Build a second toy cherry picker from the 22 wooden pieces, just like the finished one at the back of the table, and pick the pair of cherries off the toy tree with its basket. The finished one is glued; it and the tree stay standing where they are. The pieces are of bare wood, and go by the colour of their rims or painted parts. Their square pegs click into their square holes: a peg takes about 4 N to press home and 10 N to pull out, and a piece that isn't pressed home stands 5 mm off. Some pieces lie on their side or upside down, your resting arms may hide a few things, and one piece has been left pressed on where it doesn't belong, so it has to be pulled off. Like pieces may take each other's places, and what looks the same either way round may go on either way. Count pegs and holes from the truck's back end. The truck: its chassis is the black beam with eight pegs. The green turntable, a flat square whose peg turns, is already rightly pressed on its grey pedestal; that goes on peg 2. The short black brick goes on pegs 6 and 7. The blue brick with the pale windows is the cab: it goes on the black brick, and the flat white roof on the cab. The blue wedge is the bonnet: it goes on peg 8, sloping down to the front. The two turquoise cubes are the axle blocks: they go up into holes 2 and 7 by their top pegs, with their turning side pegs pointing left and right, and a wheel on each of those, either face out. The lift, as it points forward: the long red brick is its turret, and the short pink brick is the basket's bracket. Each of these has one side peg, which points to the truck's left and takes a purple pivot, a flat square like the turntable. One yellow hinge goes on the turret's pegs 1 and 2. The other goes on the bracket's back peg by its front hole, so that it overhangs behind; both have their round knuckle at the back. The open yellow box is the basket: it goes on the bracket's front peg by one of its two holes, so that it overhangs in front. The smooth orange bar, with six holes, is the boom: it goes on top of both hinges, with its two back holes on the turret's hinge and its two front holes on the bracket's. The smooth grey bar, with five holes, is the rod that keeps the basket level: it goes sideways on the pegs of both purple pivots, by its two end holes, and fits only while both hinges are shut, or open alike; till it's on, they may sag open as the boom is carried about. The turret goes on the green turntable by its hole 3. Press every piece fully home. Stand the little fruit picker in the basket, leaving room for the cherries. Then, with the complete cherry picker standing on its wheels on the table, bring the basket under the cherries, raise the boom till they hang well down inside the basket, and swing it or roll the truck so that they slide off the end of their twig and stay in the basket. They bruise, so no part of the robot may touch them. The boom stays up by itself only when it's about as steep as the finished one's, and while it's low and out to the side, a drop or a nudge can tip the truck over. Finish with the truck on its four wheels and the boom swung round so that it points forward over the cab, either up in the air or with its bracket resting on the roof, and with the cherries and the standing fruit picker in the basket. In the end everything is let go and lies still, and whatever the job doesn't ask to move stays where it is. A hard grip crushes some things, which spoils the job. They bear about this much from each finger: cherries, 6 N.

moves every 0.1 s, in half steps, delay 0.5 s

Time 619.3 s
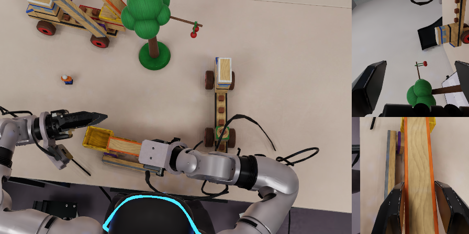C575 R481709287432568527520483596031e551678267 L461679300598499517497597525079e415662256

R500500500500500500490
R500500500500500500490
hold
R503500506
R503500506
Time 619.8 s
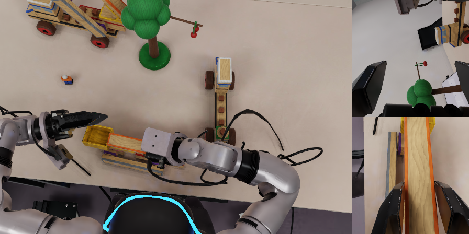C575 R481709290429569517522499598031e552677267 L461679300598499517497597525079e415662256

R503500506
R503500506
R504500504 L497508472495502488500
R504502500500502496490 L494516442492504477500
R504502500 L496512438491506473500
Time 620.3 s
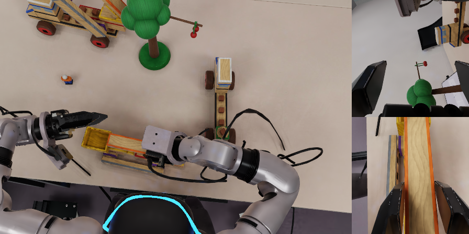C575 R481709289429569515521500598031e551677267 L461679300598499517497597525079e414662255

R506502495498500496490 L500508436491506471500
R505502493496500496490 L497512430489506467500
R507502493495500494490 L496514438489506473500
R508496495484498498490 L498516440483506474500
R510490497474498503490 L500524438473506475500
R510486501466500505490 L500532436461504476500
